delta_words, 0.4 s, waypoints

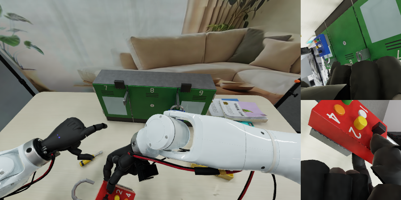R -124 439 92, -59 21 -78, 29 -84 -45, 22, tips -5 -137 190, -3 -165 188, -20 -127 109, -5 -129 101, 11 -124 92. L -206 429 247, 64 74 20, 30 -49 82, 90, tips -62 78 189, -54 182 194, -34 122 110, -15 126 104, -3 128 97. Camera 613, -1 70 71, 100 1 0

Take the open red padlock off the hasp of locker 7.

R left 10 up 34 near 35 tipnear 14 cw 2 tipleft 11 close 22t499500500i500500500 L right 25 up 7 near 8 tipnear 8 cw 3 tipright 6 close 1
